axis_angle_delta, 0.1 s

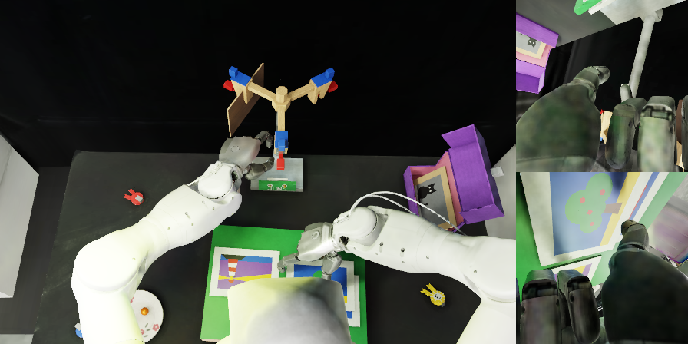R 337 -62 82, -37 8 -93, -50 -86 13, 92, tips -62 -46 200, -60 -152 199, -22 -77 99, -1 -79 92, 17 -86 81. L 639 31 163, 35 -53 -77, 93 20 29, 26, tips -45 81 195, -43 114 196, -20 76 100, 0 78 94, 19 84 83. Camera 49 44 1232, 45 1 -90, 2 -100 -1

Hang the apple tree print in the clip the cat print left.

right position: -0.1 0.1 -1.4; rotation: -0.39 -0.40 -0.83 1.2; gripper: 9.5
left position: 0.0 0.0 0.0; rotation: 0.72 -0.68 -0.09 0.1; gripper: 2.8; thumb: 0.0 0.0 0.0; index: 0.0 0.0 0.0; middle: 0.0 0.0 0.0; little: 0.0 0.0 0.0
